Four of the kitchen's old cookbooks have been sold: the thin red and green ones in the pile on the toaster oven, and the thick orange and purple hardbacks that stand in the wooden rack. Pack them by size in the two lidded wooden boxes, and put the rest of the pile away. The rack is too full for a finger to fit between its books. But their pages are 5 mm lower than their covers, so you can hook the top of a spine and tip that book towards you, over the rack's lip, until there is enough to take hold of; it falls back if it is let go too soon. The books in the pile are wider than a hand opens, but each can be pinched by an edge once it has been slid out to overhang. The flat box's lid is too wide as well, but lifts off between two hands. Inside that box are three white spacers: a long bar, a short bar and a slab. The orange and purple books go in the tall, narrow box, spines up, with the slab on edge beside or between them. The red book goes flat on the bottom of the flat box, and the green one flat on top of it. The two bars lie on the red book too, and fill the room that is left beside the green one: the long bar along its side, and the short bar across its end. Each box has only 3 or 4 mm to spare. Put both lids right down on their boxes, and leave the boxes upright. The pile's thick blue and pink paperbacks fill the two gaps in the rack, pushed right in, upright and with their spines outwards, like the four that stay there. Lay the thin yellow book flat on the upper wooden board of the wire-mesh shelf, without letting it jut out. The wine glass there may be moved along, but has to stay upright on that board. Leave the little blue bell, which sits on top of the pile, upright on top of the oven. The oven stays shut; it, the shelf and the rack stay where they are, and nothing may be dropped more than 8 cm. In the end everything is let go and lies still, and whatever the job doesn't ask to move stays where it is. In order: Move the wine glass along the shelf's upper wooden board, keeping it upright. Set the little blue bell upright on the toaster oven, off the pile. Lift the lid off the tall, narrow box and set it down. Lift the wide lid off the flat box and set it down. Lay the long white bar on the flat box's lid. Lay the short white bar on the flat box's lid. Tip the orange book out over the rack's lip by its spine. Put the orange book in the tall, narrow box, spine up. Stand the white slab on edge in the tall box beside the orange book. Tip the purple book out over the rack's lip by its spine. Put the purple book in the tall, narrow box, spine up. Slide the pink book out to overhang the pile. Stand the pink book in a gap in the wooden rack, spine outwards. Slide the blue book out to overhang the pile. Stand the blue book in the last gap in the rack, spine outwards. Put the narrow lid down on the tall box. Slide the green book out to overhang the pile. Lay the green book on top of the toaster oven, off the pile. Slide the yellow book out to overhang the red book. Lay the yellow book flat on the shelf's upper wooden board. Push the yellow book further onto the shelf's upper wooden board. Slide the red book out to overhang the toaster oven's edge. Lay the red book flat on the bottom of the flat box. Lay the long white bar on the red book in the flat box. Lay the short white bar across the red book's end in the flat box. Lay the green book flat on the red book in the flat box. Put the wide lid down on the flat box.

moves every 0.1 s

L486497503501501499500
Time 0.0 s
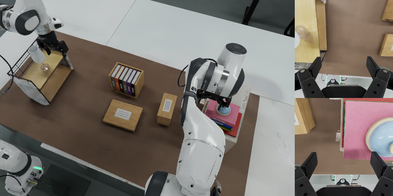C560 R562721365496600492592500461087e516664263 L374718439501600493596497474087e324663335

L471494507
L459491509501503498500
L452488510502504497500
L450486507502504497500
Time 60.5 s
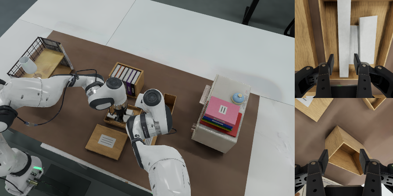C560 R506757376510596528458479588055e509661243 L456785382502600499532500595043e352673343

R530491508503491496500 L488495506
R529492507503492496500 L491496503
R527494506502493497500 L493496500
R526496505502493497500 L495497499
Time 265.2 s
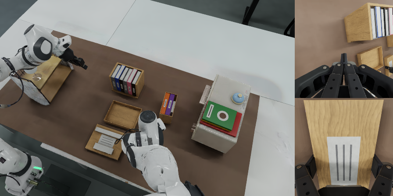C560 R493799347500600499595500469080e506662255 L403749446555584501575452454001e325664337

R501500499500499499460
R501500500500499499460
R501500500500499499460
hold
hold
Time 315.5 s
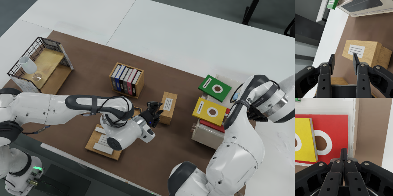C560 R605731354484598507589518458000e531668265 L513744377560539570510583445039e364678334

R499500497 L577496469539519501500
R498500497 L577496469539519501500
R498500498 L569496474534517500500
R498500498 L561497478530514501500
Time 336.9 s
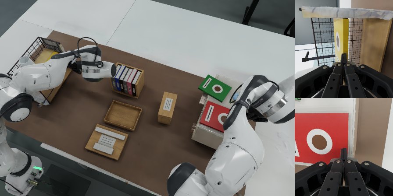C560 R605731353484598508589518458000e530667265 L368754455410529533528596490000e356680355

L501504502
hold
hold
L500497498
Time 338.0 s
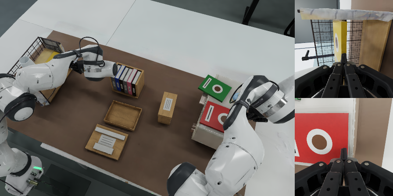C560 R605731353484598508589518458000e530667265 L368754456410529531527596491000e357682357

L499500498
L498501498
L498501498
hold
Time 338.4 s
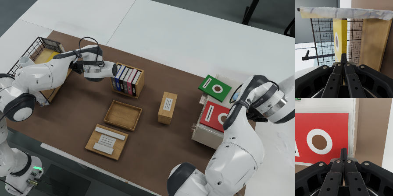C560 R605731353484598508589518458000e530667265 L368754455409529531527596491000e357682356

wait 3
L501501502
L501501502
L501501502
L495502504
L489504507
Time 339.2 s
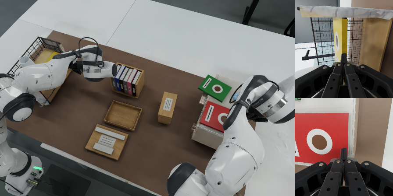C560 R605731353484598508589518458000e530667265 L367755455409529531527596491000e357681356

L482503509
L478502510
L476499511
L475498511
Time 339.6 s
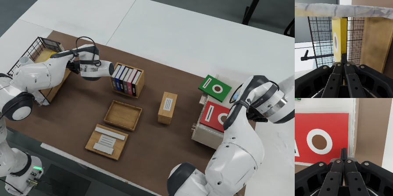C560 R605731353484598508589518458000e530667265 L362756457409529530528596491000e355681356

L481497510
L482497510
L484497510501503501500
L485497510501503501500
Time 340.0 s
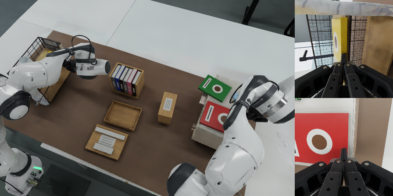C560 R605731353484598508589518458000e530667265 L358756458409530530529595491000e353679356

L488497509501503501500
L488497509
L489497509
L488497510
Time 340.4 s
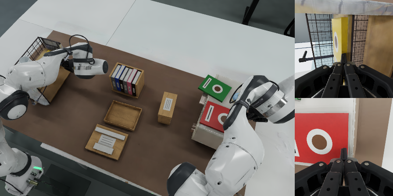C560 R605731353484598508589518458000e530667265 L355755459410530531529595491000e351678356

L487497510
L488497510
L490497509
L493497508
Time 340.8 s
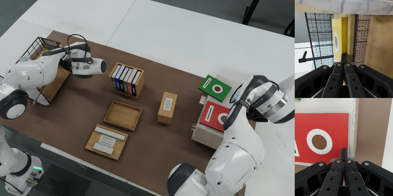C560 R605731353484598508589518458000e530667265 L353755460410530531529595491000e350677356

L495497508
L496497508
L496498508
L497498506
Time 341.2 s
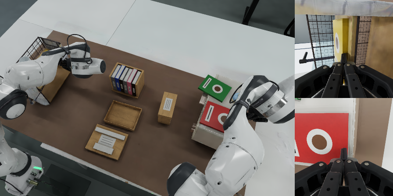C560 R605731353484598508589518458000e530667265 L352755461410529532528596491000e350677356

L499499504
hold
hold
hold
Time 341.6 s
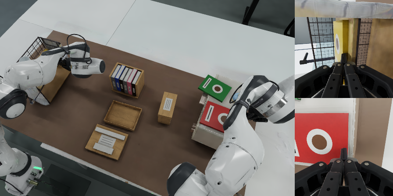C560 R605731353484598508589518458000e530667265 L351755462410529533528596491000e350677356

hold
hold
hold
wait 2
R506515482 L516489493498501500500
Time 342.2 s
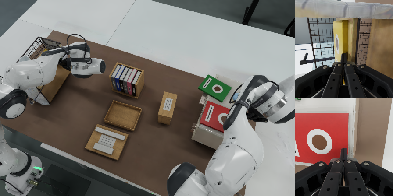C560 R605731353484598508589518458000e531667265 L352755462410529533528596491000e350677355

R512529464 L533479486496501499500
R511537463 L535476481486507495500
R506539468 L531477478476512491500
R496529481 L520483475467515486500
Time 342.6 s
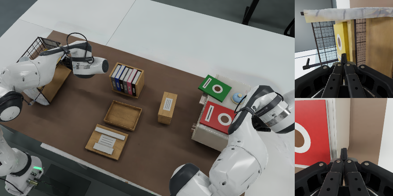C560 R610741345482598506589519458000e532667263 L362749458414537537529593476000e347674352

R489520491 L510488475462518483500
R487511496 L504490472461520481500
R487507497 L502492468461522481500
R488504498 L502491461464525481500
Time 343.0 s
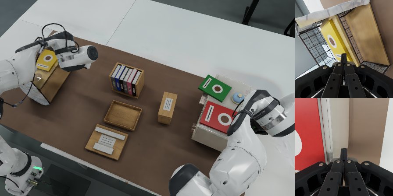C560 R610746344482598506589519458000e531667263 L364744452430563533534570438000e336667342

R489502498 L504489455466527481500
R490500498 L505486446468529480500
R491499497 L504483440470531479500
R491499497 L503478433473533478500
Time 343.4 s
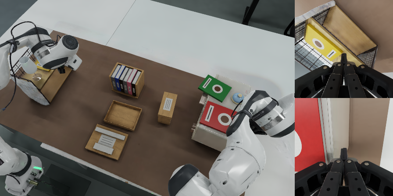C560 R609746345483598507589519458000e530667262 L365739438452584526521540411000e323663328

R490499497 L502476429475534476500
R491501496 L502474424476535475500
R495502497 L504473422476535474500
R499503498 L505477429479531477500
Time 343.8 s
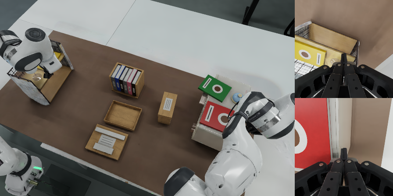C560 R607746344484598508589518459000e527665260 L364731421476595518499518402000e308663312

R502503499 L506480436481528480500
R503502501 L508486450484522484500
R503501502 L510490460487518487500
R502501503 L511494472489512490500
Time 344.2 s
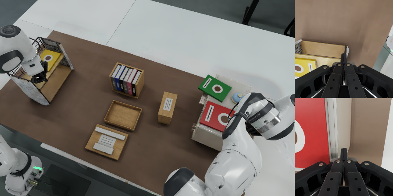C560 R606746343484598508589518458000e527665260 L363724405494600507476505403000e296666304

R502501503 L511496479491509492500
R502501503 L511498485493506494500
R503501503 L510498488494504495500
R503501502 L510498490495503496500
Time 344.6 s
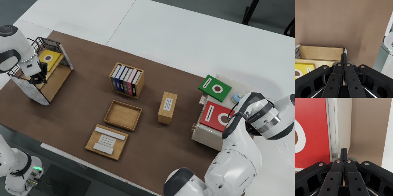C560 R606746343484598508589518458000e527665260 L363724403497600504472503404000e294667304

R503501502 L509498490495503496500
R503500502 L509498491495503496500
R502500502 L509497491495502496500
R502499502 L507497493496502496500
L505496497498501497500
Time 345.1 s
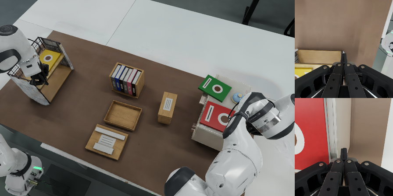C560 R607747344484598508589518458000e528665261 L365725401499600501470501405000e294667304

L503496499
L501496500
R498500499 L500497500
R498500499
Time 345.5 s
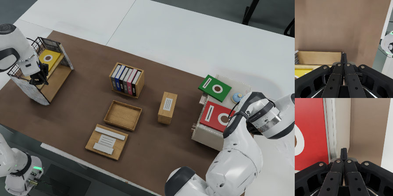C560 R608746344484598508589518458000e528665261 L365724400501600500470500405000e293667305

R498500499
R498500498
R498500498
R498500498
R499500499
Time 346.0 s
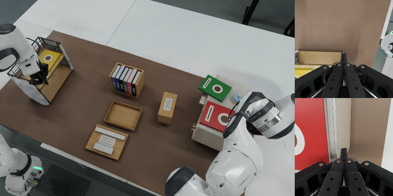C560 R607747344484598508589518458000e528666261 L365723401501600500470500405000e293667305

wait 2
R495499503
R490499508
R486499512
R483499514
R482499514
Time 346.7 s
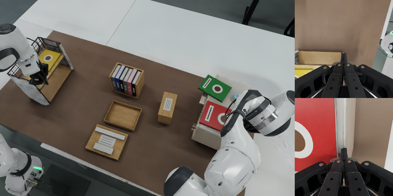C560 R604747347484598507589518458000e528666261 L365723400501600500470500405000e293667305

R483499514
R483499513
R482499513
R486499510
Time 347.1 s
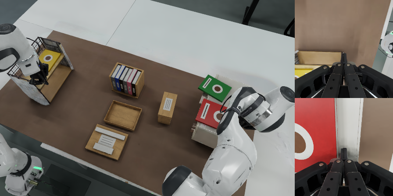C560 R599747351483598507589518458000e527666262 L365723400501600500470501405000e293667305

R487499509
R488499508
R488499507
R491499506
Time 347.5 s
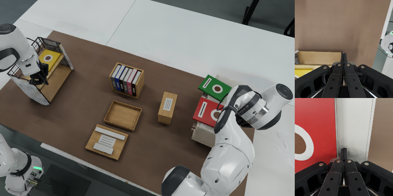C560 R597747353483598506589518458000e526666263 L365723400501600500470501405000e293667305

R491499505
R491499505
R490499506
R489499507
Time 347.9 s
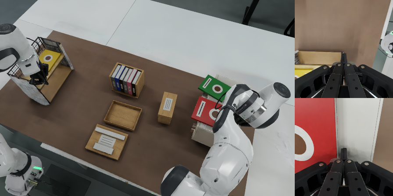C560 R595747355483598506589518458000e526666263 L365723400501600500470501405000e293667305

R490499506
R493499504
R495499502
R497499501
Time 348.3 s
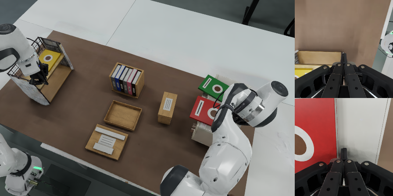C560 R593747356483598506589518458000e526665263 L365724400501600500470500405000e293667304

R497499501
R497499501
R497499500
R497500499
R497500497
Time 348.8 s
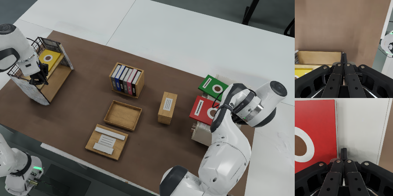C560 R593746357484598507589518458000e525665263 L365724400501600500470500405000e293667304

R498500497
R499500497
hold
hold
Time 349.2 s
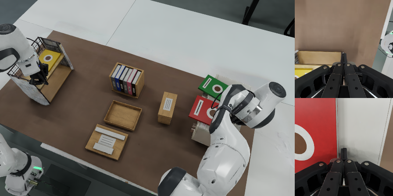C560 R592746356484598508589518458000e524665262 L365724400501600500470500405000e293667304

hold
R502500500
R502500500
R502500500
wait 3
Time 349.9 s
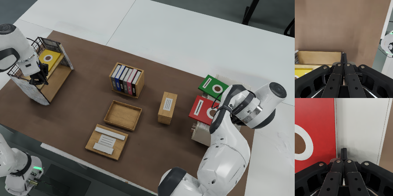C560 R592746356484598508589518458000e524665261 L365724400501600500470500405000e293667304

hold
R503488496498499497500
R505476491496498494500
R495470483490494483514
R484468474484490472507
R471469471480488464511
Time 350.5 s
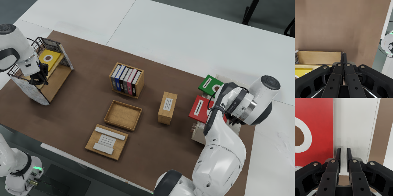C560 R593740353500600499593500462010e520664259 L365724400501600500470500405000e293667304

R461472468478486460500
R459474465478486458511
R463476462478486458506
R467476461478486458511
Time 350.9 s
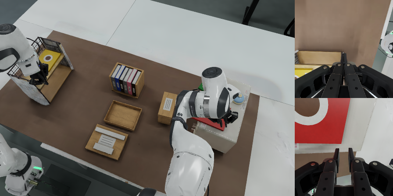C560 R580733346541589480588455481018e506661250 L365724400501600500470501405000e293667304

R470475462478486458506
R471473463479485457512
R471471465479485457507
R471472470482484458511
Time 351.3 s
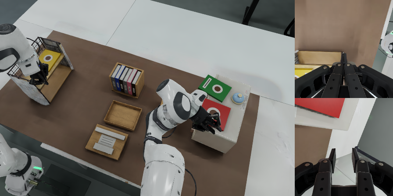C560 R570727337576559471563423508030e497662242 L365724401501600500470501405000e293667304

R471473474484483460505
R471479485489482463508
R471484493493480466500
R471493505499478472505
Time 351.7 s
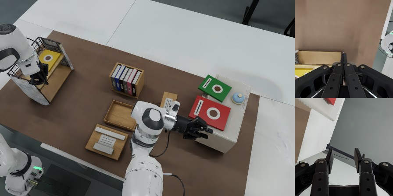C560 R560725333595526481530409527038e490663237 L365724401501600500470501405000e293667304

R471499515504476476500
R471509528510473482500
R471517540514470487500
R470526549518467492500
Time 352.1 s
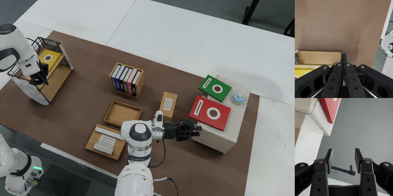C560 R552731341599509507508403524040e488664235 L365724401501600500470501405000e293667305

R469532556520466495500
R471531553518469498500
R473531550516473500500
R477525542512479501500
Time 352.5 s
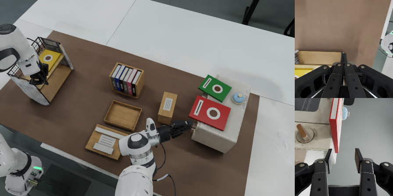C560 R545741353593502536499400508040e489663237 L365724401501600500470501405000e293667305

R481520537510483501500
R485513530507488501500
R489507525505491500500
R492501519504494500500
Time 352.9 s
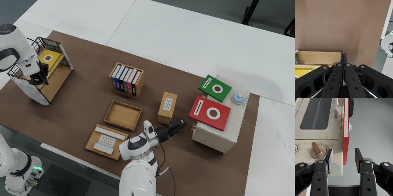C560 R542746358589502545500400503040e492662243 L365724401501600500470501405000e293667305

R494497516503496499500
R495494514503496499500
R495493514503497499500
R496493514503497499500
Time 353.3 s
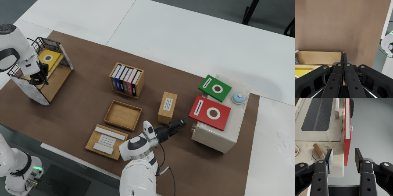C560 R541747359589501546500400502040e492662243 L365724401501600500470501405000e293667305

R496494514503497499500
R497495512502498499500
R498497509
R499500506
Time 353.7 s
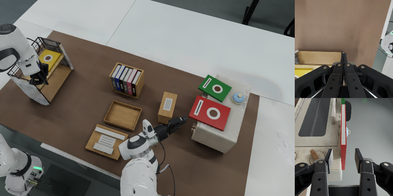C560 R540745361588499548499400500040e492662244 L365724401501600500470501405000e293667305

R500501503
hold
hold
hold
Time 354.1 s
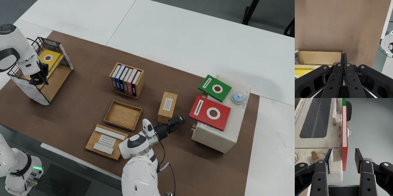C560 R540746362588500548500400500040e493662246 L365724401501600500470501405000e293667304

R500498498
R500498498
R500498498
R500498498
R500498498
R500498498
R504498500 L507511493500500500516
R507498502 L514523486500500501516
R510498504 L520533479500501501516
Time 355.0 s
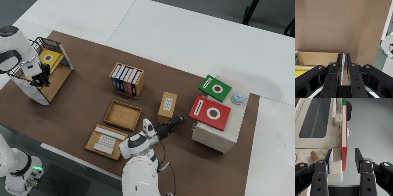C560 R541745362588499548499400500040e493662246 L367726400500600501470501405015e293667304

R509499504 L517530480
R510500505 L518531477499501499517
R510502507 L519531475499501498517
R511503508 L523534471499501497516
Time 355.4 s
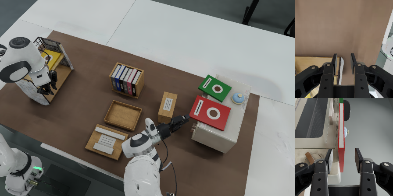C560 R544744363588498548498400500040e494662246 L372736396497600502469501405032e294667304

R509504508 L520527473499501497500
R509506509 L520527471498501497514
R509506510500499503500 L521528470498501496514
R510507512500499503500 L523532468498500496513
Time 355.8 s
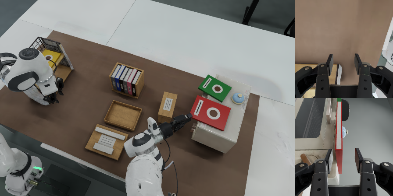C560 R547743364588497548497400499040e494662247 L377745390497600502469501405046e294667304

R508508511499499503500 L519526472498500496500
R509509511499499503500 L520527471498500497508
R509509512499499503500 L521528470498501497509
R511509512499500503500 L524532468498501497508
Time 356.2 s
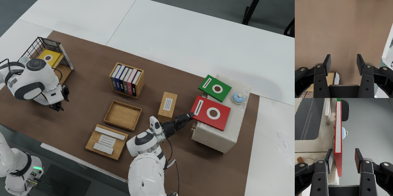C560 R549743365588497548497400499040e495662248 L381753385498600502468501405054e295667304

R509509511499500503500 L520527473498500497500
R506509510499500503500 L521529473498500497504
R503509508499499503500 L523531473497500497500
R501508507499499503500 L526535471497500498500
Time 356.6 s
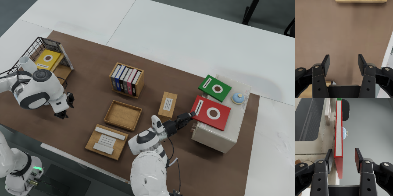C560 R551743366588497548497400499040e496662249 L387762378499600503468502405059e296666304

R500508506499499503500 L522529475497500499500
R500507506 L522531474497500499500
R501506505 L524532474497500498500
R501505504 L526536471497500498500
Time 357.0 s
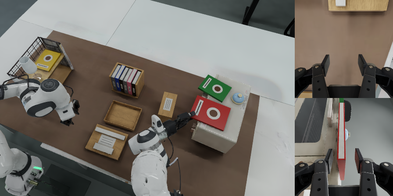C560 R551745367588499548499400500040e497662250 L393771373499600503467503406059e299665307

R501503503 L521529475497500499500
R500502501 L521531474497500499500
L522532474497500499500
L524534473497500499500
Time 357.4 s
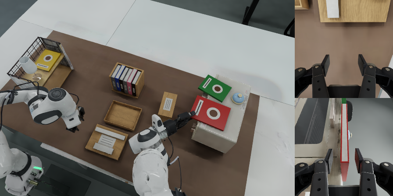C560 R552746368588500548500400500040e497662251 L398780367499600503466503406059e305663310

L518527478497500499500
L516525481497500499500
L514523485497499499500
L512522485497499499500
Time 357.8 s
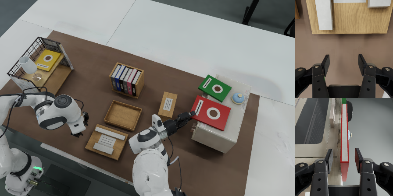C560 R552746368588500548500400500040e497662251 L402787364499600503466503406059e310662313

L511520485497499499500
L510518487497499499500
L508515489497499499500
L507513490497499499500
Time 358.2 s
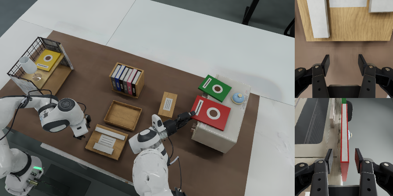C560 R552746368588500548500400500040e497662251 L404792362499600503465502406059e315662316

L506512491497499499500
L506511491497499499500
L506512490497499499500
L506510490497499499500
